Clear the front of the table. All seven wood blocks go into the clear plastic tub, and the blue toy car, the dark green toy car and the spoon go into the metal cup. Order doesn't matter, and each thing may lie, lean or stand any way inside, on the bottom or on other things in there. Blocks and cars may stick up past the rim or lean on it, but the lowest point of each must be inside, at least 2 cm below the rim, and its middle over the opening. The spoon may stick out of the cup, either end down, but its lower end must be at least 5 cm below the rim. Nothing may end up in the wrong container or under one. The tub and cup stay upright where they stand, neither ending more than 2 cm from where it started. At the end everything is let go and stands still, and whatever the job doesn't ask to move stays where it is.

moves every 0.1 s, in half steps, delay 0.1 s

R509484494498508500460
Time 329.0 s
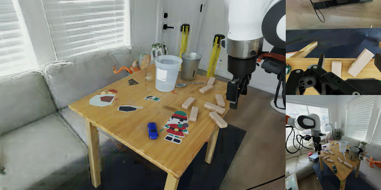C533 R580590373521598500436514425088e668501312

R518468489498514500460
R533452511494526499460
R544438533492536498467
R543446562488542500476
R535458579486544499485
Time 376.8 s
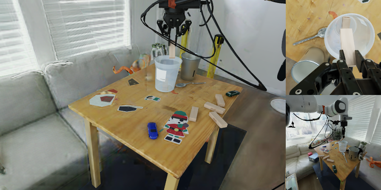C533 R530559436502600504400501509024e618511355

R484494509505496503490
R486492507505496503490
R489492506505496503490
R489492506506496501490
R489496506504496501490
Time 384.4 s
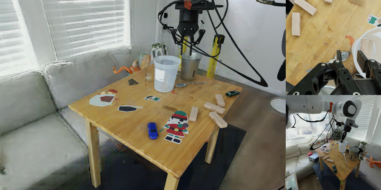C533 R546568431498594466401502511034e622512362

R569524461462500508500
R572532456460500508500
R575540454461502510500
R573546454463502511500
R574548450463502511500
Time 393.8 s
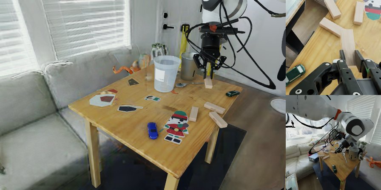C533 R565586418489578438401498515024e631508360

R423376537547492489490
R428388541549492490490
R428400543551494490490
R427416546553494492490
R425430548555496493490
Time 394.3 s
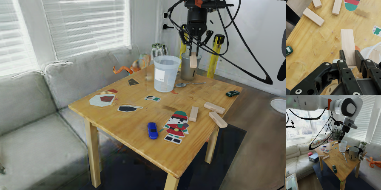C533 R549565425496594465401499510024e627508357

R427450548553496492490
R432466545546496493490
R445480540538496495490
R456492536529498496490
R467498532523498497490
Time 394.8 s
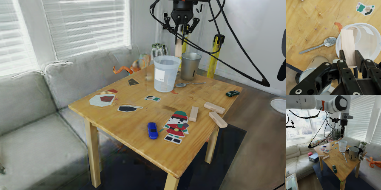C533 R535556432499600495400499508024e622509354

R474502529519498496490
R479502524515498495490
R482502517511498496490
R485502515507498497490
R487504514
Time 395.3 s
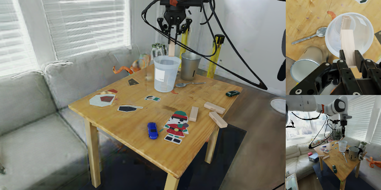C533 R529557436500600505400499507024e619510354

R489504514
R489506514
R494504511
R496500507
R501498506
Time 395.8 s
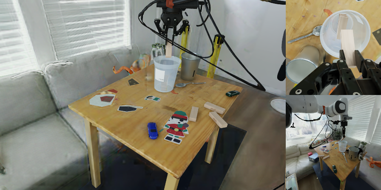C533 R527559437499600506400499507024e617512356

R503494505
R504494503
R504496503
R504498501
R504500501
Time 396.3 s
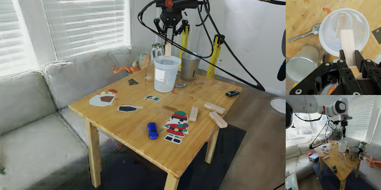C533 R527558438499600507400499507024e617512356

R504500499
R504500499
R506500499
R506500499
R506500499
R505516495
R502534492
R500562488
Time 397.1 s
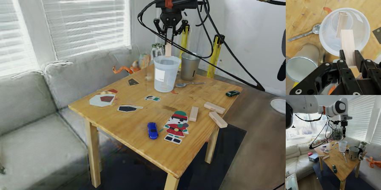C533 R527559438500600507400500507024e616512356

R497584483
R497572487
R499570485
R503558484
R506552483503502505490
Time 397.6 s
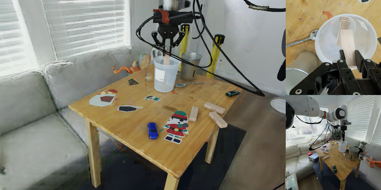C533 R525572437502600505400502506024e616512355

R508544483503504505490
R508536483503504505490
R508528483503504505490
R507522485503502505490
R507520485503502505490
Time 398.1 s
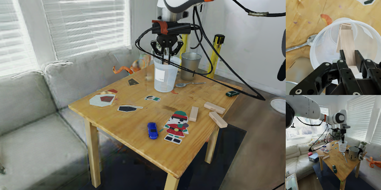C533 R525580435503600505400502506024e616512355

R507516487505502505490
R507516487505502505490
R507516487503502505490
R507512487503502505490
R506506489503504505490
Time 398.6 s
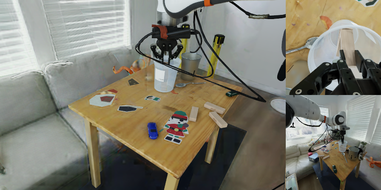C533 R525583435503600505400502505024e617511354

R506502489503504505490
R506500491503504505490
R506500491503502505490
R506500491503502505490
R508502489
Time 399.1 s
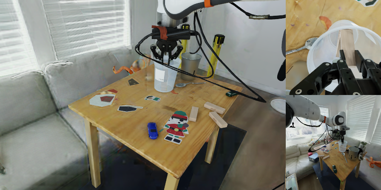C533 R525583435502600506400501506024e617511354

R510504490
R508508491
R503508495
R500506500
R498504502
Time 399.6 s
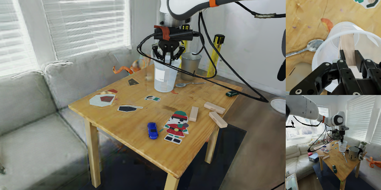C533 R526583433501600507400500507024e619509352

R495500503
R495500503
R495498503
R495498503
R495498503
R495500503
R495498503
R495500503
R495500503
R497502504
hold
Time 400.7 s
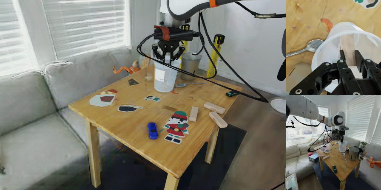C533 R526583433500600507400500507024e619509352

hold
hold
hold
hold
R502498498
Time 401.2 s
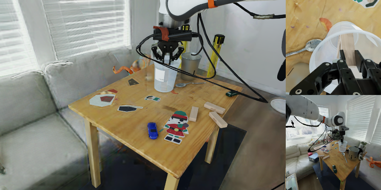C533 R525584433501600507400500507024e619510353

R504498499
R504498499
R504500499
R505492497500500500519
R505484497500500500519
R505456497500500500519
R505430497500500500511
R517414479486504499500
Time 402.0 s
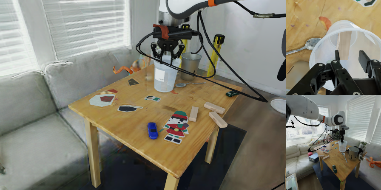C533 R525581434500600507400500507041e619510353

R528408461473508501500
R539430439462510505500
R544454423458512508500
R541476427462510508500
R545494419459510510500
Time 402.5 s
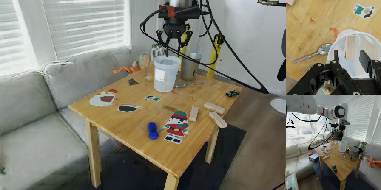C533 R531568427501600492401502513043e621509353

R549504410457510510500
R546510413461510510500
R551522412461510510500
R553534411459512512500
R550536416463510513500
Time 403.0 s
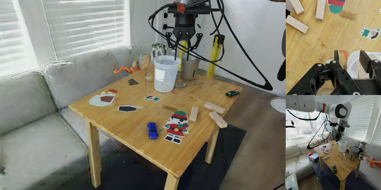C533 R538570416496595470402502520043e626506352

R549548422460510514500
R548556424460512516500
R542552433464512515500
R539560437462512517500
R532560441464514517500
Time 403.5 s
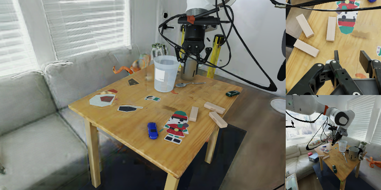C533 R546580405489585449403503526043e631504350

R529558447466514518500
R520538461476512516500
R514532470481510514500
R507526475485510515500
R505526476485510515500
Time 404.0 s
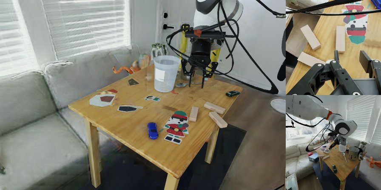C533 R551589398483574435405504530043e632504351

R504526480487510514500
R503522486489510512500
R500520490494510511500
R498520491496508511500
R497520493498508510500
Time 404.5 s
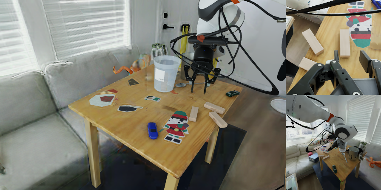C533 R552593395480569430405504532043e633504352

R497522493498508510500
R497520495498508510500
R496514497498508510500
R496510501500508510500
R493506503500508508500
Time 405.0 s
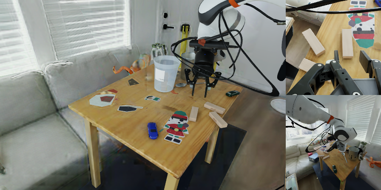C533 R553596394479568429405504532043e633504352

R493506503500508508500
R491504502500508508500
R492504500500508508500
R496504499501506506500
hold
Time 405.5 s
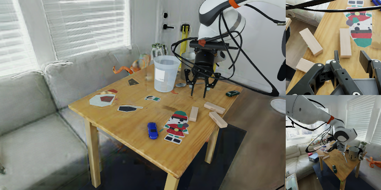C533 R552596394476567430406502534043e633504352

R501498496
R499494496
R499494496
R499496496
hold
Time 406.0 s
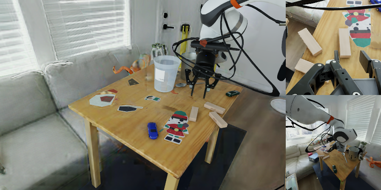C533 R552596394474567430406500535043e634504351

hold
hold
R502502502
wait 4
R494512489
R488524477
R486534469
R484536466
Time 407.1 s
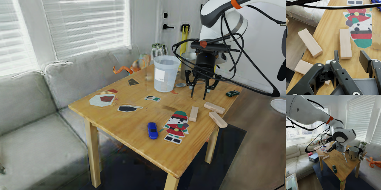C533 R552598392474567431406500535043e634503350

R486532471
R489526475
R491518484
R492516488
R492514490
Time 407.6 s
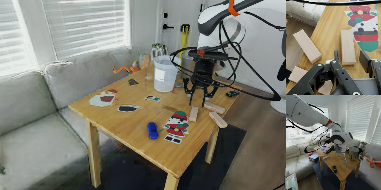C533 R551603388475567430407502535043e633503350

R492516490
R491514492
R491516492
R493516494
R493512496
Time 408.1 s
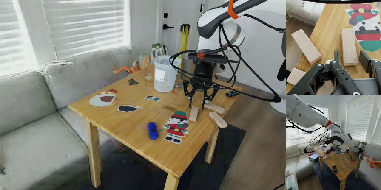C533 R550605387474567431407502536043e633503349

R493508496
R490506498
R490504498
R490504498
R492504498
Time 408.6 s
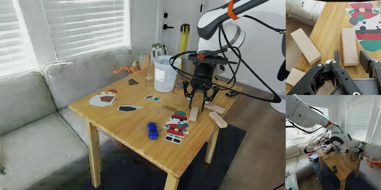C533 R550606387474567431407501536043e633503349

R496504501
hold
R501500504
R501498504
R501496504
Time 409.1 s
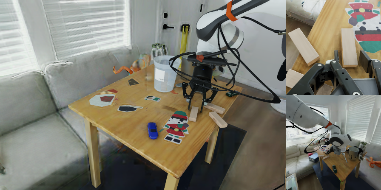C533 R549607386474567430406500535043e632504350

hold
hold
hold
hold
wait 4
R500500498498500500460
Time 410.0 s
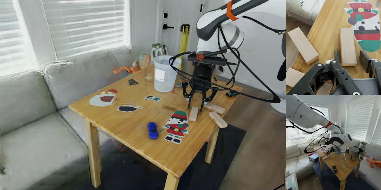C533 R549607387474567431406500535043e632504350

R500500498498500500460
R500500498498500500462
R500500498498500500470
R500500498498500500477
R500500498498500500477
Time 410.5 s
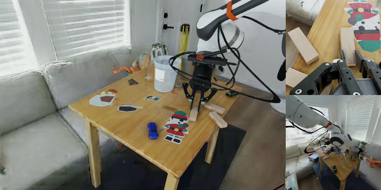C533 R549607387474567431406500535024e632504350

R500500498498500500477
hold
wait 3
R500478502
R499456504
R492424521507496497490
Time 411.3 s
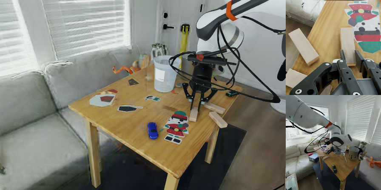C533 R549606387474566430406500535024e632504350

R487400536511492496490
R480380557522488492490
R477372575531484488490
R473370584542482484490
R468374587548480483490
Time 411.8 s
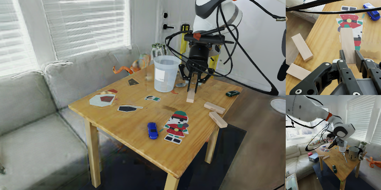C533 R545588395478572434404498529024e632504350

R462388588553480482490
R457400589555482483490
R455418593555484483490
R454428595555486483490
R454442595556488485490
